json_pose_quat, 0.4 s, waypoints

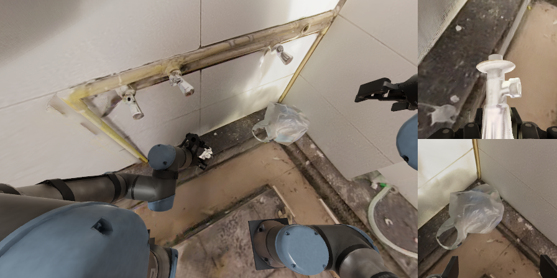R 328 -472 580, 44 -18 -88, -37 -93 0, 88. L 347 -14 179, 27 -39 -88, -64 -75 13, 34. Camera 73 -1 912, 46 -7 -89, -8 -100 4
{"right": {"position": [0.328, -0.472, 0.580], "rotation": [0.048, 0.952, -0.184, 0.240], "gripper": 0.088}, "left": {"position": [0.347, -0.014, 0.179], "rotation": [0.141, 0.915, -0.320, 0.200], "gripper": 0.034}}

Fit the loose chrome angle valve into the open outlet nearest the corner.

{"right": {"position": [0.296, -0.518, 0.580], "rotation": [0.065, 0.936, -0.252, 0.236]}, "left": {"position": [0.387, -0.147, 0.249], "rotation": [0.144, 0.939, -0.177, 0.258], "gripper": 0.000}}
